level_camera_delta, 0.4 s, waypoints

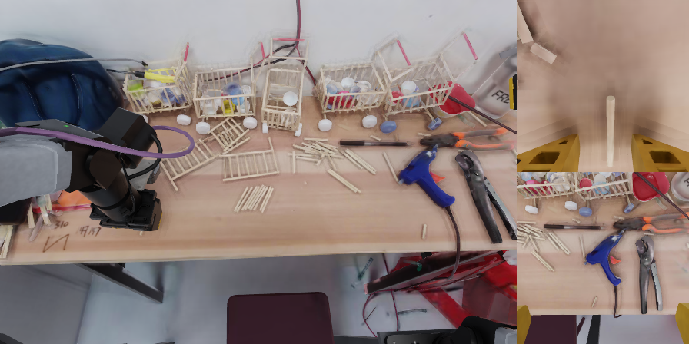R 354 248 236, -2 89 46, 100 0 3, 93. L -207 532 176, 0 100 -1, 100 0 -8, 29. Camera 544, 2 88 47, 100 -2 0

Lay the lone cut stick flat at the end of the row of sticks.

R500500500 L501511502497500502487
